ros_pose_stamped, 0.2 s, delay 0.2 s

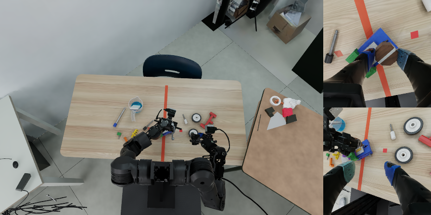R 215 -182 213, 62 40 -67, 8 -89 -46, 44. L 296 -36 99, 25 -9 -96, -32 -95 0, 31. Camera -41 -6 1324, 35 1 -94, 2 -100 -1
right_pose: {position: {x: 0.2146, y: -0.1822, z: 0.2126}, orientation: {x: -0.913, y: 0.040, z: -0.332, w: 0.236}}
right_gripper: {position: 0.0435}
left_pose: {position: {x: 0.2965, y: -0.0358, z: 0.0990}, orientation: {x: 0.978, y: -0.161, z: 0.131, w: 0.024}}
left_gripper: {position: 0.0315}

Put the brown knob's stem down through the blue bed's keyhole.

right_pose: {position: {x: 0.2149, y: -0.1824, z: 0.2130}, orientation: {x: -0.912, y: 0.038, z: -0.333, w: 0.236}}
right_gripper: {position: 0.0444}
left_pose: {position: {x: 0.2961, y: -0.0382, z: 0.0969}, orientation: {x: 0.977, y: -0.162, z: 0.133, w: 0.025}}
left_gripper: {position: 0.0000}
